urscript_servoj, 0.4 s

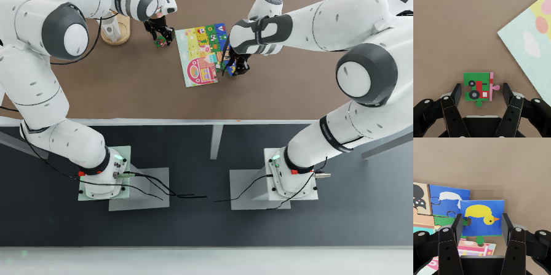R joints 31 -7 -3 -147 23 142 81, 379 -154 31, -6 24 -97, -95 -32 -3, 51. L joints -23 18 -4 -116 2 134 1, 551 168 7, 0 0 -100, -45 -89 0, 70. Camera -250 -27 913, 33 -1 -94, 0 -100 1
servoj([0.5430, -0.1159, -0.0579, -2.5698, 0.4046, 2.4746, 1.4197]) # right
rq_move(106) # right
servoj([-0.4056, 0.3116, -0.0755, -2.0172, 0.0429, 2.3432, 0.0214]) # left
rq_move(51) # left

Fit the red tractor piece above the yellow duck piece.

servoj([0.5349, -0.1777, -0.0402, -2.6274, 0.4193, 2.5151, 1.5505]) # right
rq_move(135) # right
